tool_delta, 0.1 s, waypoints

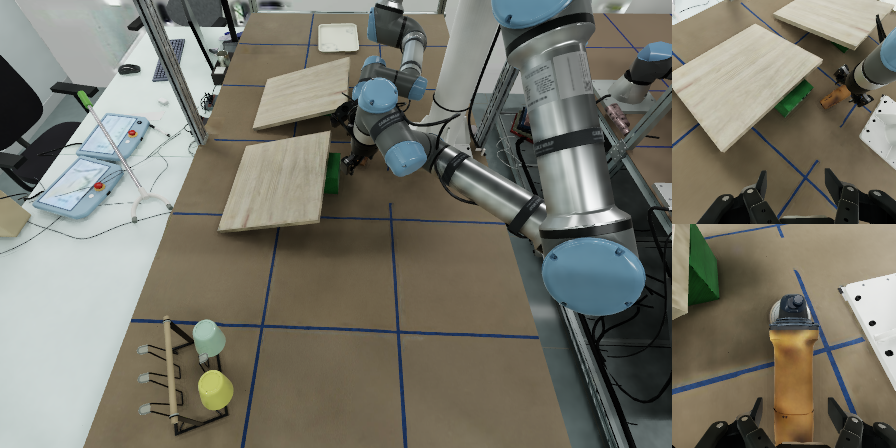R 111 941 1058, 10 94 33, 95 1 -31, 83. L 60 708 704, -6 95 32, 75 -16 64, 74. Camera 1000, -1 82 57, 100 1 0

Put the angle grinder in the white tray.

R500501523500501498494 L500501500500501501501
